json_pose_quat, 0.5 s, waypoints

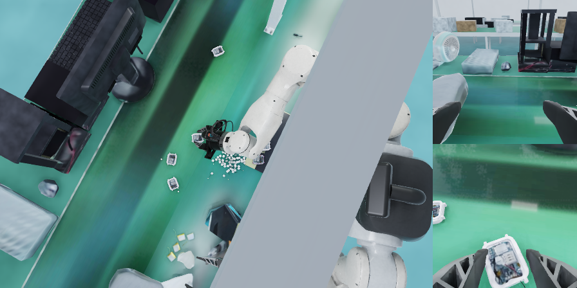R 522 -151 35, 71 -13 -69, -18 -98 1, 41. L 459 299 255, 92 -28 -26, -29 -96 0, 82. Camera 427 61 1336, 2 -15 -99, -99 -13 0
{"right": {"position": [0.522, -0.151, 0.035], "rotation": [0.039, 0.916, -0.080, 0.390], "gripper": 0.041}, "left": {"position": [0.459, 0.299, 0.255], "rotation": [0.089, 0.786, -0.115, 0.601], "gripper": 0.082}}

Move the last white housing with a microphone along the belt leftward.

{"right": {"position": [0.522, -0.151, 0.014], "rotation": [0.038, 0.916, -0.081, 0.390], "gripper": 0.000}}
